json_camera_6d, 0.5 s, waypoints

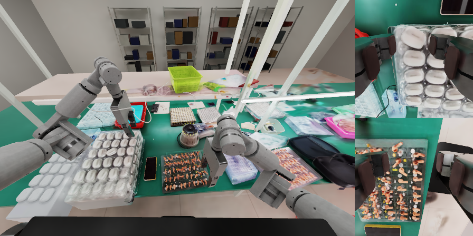R 180 352 710, 1 76 65, 13 65 -75, 101. L -310 86 801, -1 68 74, 6 74 -67, 77. Base. Camera 818, 0 -76 -65
{"right": {"position": [0.180, 0.352, 0.710], "rotation": [0.991, -0.090, 0.096, 0.131, 0.646, -0.752], "gripper": 0.101}, "left": {"position": [-0.310, 0.086, 0.801], "rotation": [0.998, -0.034, 0.048, 0.058, 0.736, -0.675], "gripper": 0.077}, "base": [0.000, 0.000, 0.000]}

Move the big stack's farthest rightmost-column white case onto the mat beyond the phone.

{"right": {"position": [0.180, 0.352, 0.710], "rotation": [0.991, -0.090, 0.095, 0.131, 0.646, -0.752], "gripper": 0.101}, "left": {"position": [-0.304, 0.100, 0.830], "rotation": [0.998, -0.031, 0.054, 0.059, 0.759, -0.648], "gripper": 0.074}, "base": [0.000, 0.000, 0.000]}
